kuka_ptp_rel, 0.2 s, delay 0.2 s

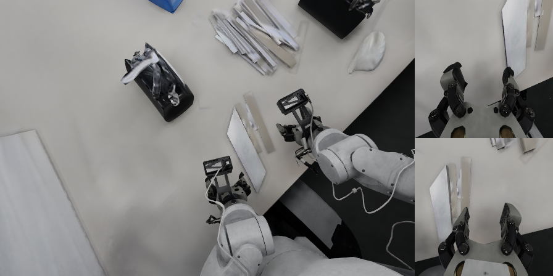R joints -124 -56 90 -138 -68 42 60, 256 -310 76, 49 -15 -86, -29 -96 1, 73. L joints 68 -79 -23 -111 84 39 -82, 265 -53 72, 37 -21 -90, -50 -87 0, 83. Camera 350 -67 853, 5 -5 -100, -70 -71 0

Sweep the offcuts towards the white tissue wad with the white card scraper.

R: PTP_REL {A1 2.20, A2 -6.22, A3 -4.31, A4 1.18, A5 -8.65, A6 -1.45, A7 4.28}
R: GRIP(72.0)
L: PTP_REL {A1 2.14, A2 4.39, A3 -3.22, A4 -3.77, A5 -1.78, A6 -1.54, A7 2.49}
L: GRIP(94.4)
